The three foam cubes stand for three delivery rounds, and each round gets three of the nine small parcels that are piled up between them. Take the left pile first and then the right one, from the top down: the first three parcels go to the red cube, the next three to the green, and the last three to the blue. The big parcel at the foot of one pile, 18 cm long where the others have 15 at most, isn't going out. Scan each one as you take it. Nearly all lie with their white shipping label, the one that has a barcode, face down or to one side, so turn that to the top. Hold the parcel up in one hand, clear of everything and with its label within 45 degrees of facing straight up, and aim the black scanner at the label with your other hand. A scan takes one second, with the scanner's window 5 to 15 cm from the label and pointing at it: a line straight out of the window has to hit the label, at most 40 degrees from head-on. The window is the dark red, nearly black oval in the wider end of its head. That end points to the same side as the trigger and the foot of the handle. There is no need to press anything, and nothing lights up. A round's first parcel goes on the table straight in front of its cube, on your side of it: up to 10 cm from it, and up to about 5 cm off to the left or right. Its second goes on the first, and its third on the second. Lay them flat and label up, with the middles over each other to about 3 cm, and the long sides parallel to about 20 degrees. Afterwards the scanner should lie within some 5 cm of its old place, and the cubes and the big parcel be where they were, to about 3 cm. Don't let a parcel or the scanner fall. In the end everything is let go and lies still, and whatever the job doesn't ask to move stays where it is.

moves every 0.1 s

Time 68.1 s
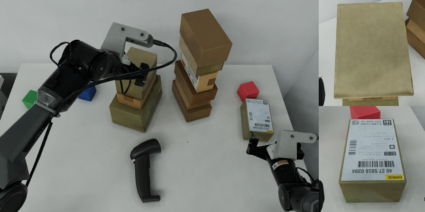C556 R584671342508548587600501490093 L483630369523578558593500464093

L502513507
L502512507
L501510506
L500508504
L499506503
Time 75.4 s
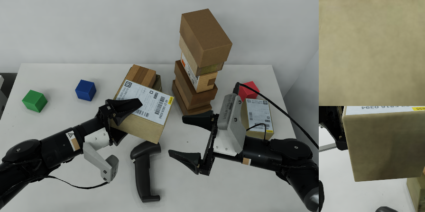C556 R513628319409525533536509593093 L492621330582512556485599500080

L501515497495502499490
L501515498495502499490
L501515499495502499490
L501515499494502499490
L501515500494501499490
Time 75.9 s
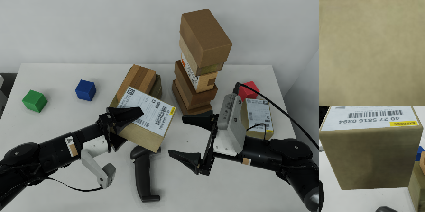C556 R513628319409525533536509593093 L492622326585513551483598505080

L500513503493499498490
L500513506492498498490
L500512508492497498490
L500512508492497497490
L499512509492497497490
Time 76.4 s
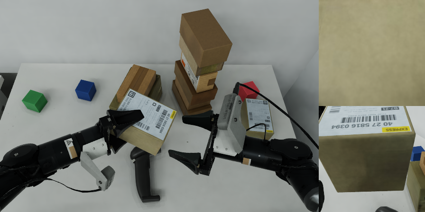C556 R513628319409525533536509593093 L492623325586513550482598505080

L499512509492497497490
L500511508493497497490
L500508507494498498490
L500505504496499499490
L500502502
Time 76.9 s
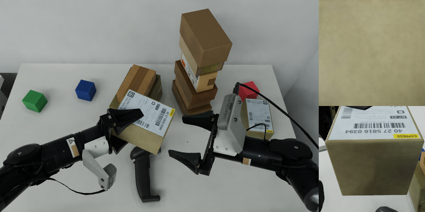C556 R513628319409525533536509593093 L492625327585514551485599498080

hold
hold
hold
hold
R490501506
R482502511499499500500
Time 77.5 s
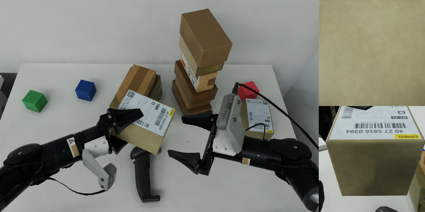C556 R512629320409526532535509593093 L492626327585515551485599498080

R482501512
R483500511
R483499509
R483499508
R485499506502500501500
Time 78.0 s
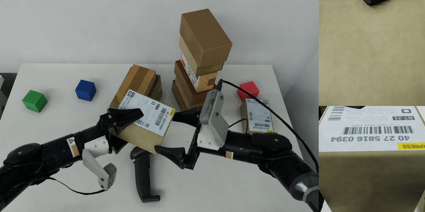C556 R505631323409526532535510593093 L492625327585514551484599498080

R490497504
R491497503
R491497503501499500500
R490497502
R490497502
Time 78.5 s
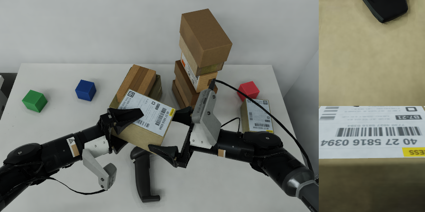C556 R502632324409527531535510593093 L492625327585514551484599498080

R490497501
R493496501
R495495500
R497494500
R497493499
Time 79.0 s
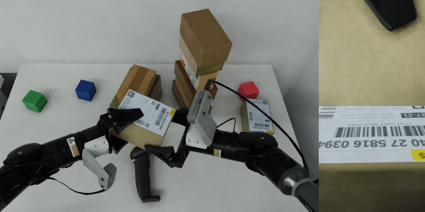C556 R501633324409527531535510593093 L492625327585514551484599498080

R497494499
R497493499
R498494499
R499496499
R500498499
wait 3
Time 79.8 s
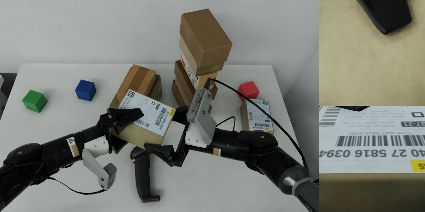C556 R500632325409526531535509593093 L492625327585514551484599498080

R500499499500499500460
R500499499500499500460
R500499499500499500460
R499499499500499500460
R499499499500499500460
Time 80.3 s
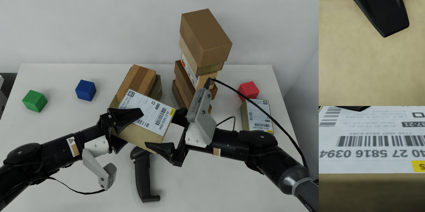C556 R500632325409526531535509593080 L492625327585514551484599498080

R499499499500499500460
L500501500500500500514
L500501500500500500514
L500501500500500500511
hold
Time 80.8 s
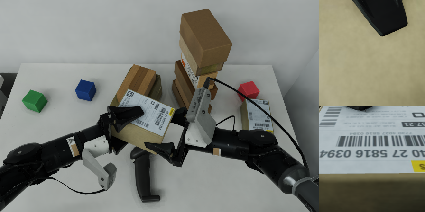C556 R500631324408526530533509594080 L492625327585514551484599498093

hold
hold
L490501495
L480501490498499500500
L470499483
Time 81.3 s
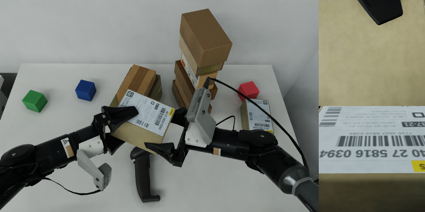C556 R500631324408526530533509594080 L488625327584514552485599498093

L465498478498500500500
L469499479
L472504478497501501500
L473507479496501501500
L487522481495504504500
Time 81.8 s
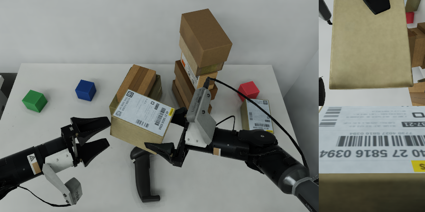C556 R500631324408526530533509594080 L475623318584515552484599498093

L503535484494508507500
L510539489495509508500
R505506501501503500490 L513542491495510509500
R509511502502506500490 L515546490495511509500
R513515503503508499490 L516548488495511510500
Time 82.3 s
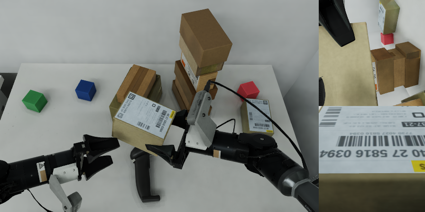C556 R501634324409527533536509593080 L479636313589526538473596499093

R511509503503506500490 L511538491496508507500
R515512502504507498490 L512537490497507508500
R519517501505509497490 L515540487498507509500
R523524501506511496490 L517545484498508511500
R517516502505508497490 L511534489498504508500
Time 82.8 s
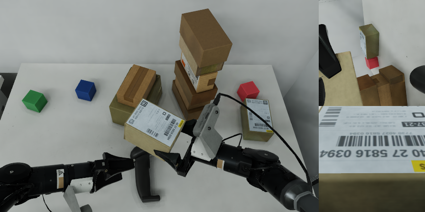C556 R507643325415530543546504588080 L485649307589536526462592503093

R519517501505509495490 L510533488500501510500
R523521500506510494490 L512535485502500513500
R524524498505510493490 L512537484503500514500
R527525499505510491490 L505533485505496515500
R529524500506510490490 L498529486506492516500
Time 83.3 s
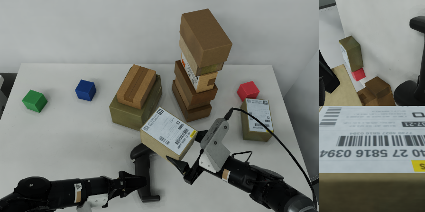C556 R515653325425535555558496581080 L490659302584547527449586508093

R525520500506508491490 L495524489505491514500
R527519502506509489490 L490519495505489516500
R530518504506510488490 L487517498506488517500
R523512504505507490490 L487513500505490514500
R524510507505507489490 L488511506506490516500
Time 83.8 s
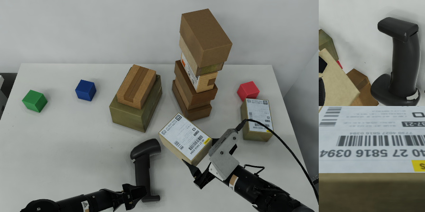C556 R529663327443545569569481570080 L488666299568561542432573505093

R526509510505508486490 L489510510507490520500
R527507514504508482490 L492507515508491524485
R526505517503508480490 L494507518508491527485
R520501517501505481490 L499505520507493528493
R515496516501503483490 L503504522508494529500
